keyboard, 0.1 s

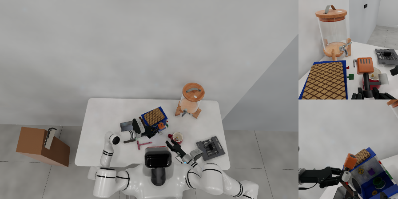R 142 1197 356, -59 26 76, 71 62 34, 49. L 33 1175 430, 73 59 35, 41 2 -91, 26. Camera 1396, 0 87 50, 100 0 0

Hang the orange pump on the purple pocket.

R> x1 L> d4 f7 s4 i2 l2 x26
